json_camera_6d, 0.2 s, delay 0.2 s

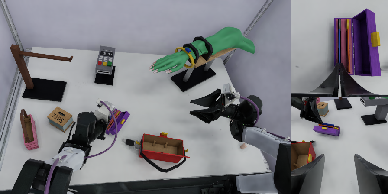R 192 38 835, -96 -28 -5, 19 -77 61, 50. L -167 109 882, 32 -37 87, 88 46 -13, 2. Camera 859, 18 -57 -80
{"right": {"position": [0.192, 0.038, 0.835], "rotation": [0.214, -0.575, -0.789, 0.194, -0.767, 0.612], "gripper": 0.050}, "left": {"position": [-0.167, 0.109, 0.882], "rotation": [0.351, -0.808, -0.473, 0.880, 0.458, -0.128], "gripper": 0.002}}

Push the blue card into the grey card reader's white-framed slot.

{"right": {"position": [0.192, 0.038, 0.835], "rotation": [0.214, -0.576, -0.789, 0.194, -0.766, 0.613], "gripper": 0.050}, "left": {"position": [-0.159, 0.084, 0.848], "rotation": [0.350, -0.807, -0.476, 0.880, 0.458, -0.129], "gripper": 0.000}}
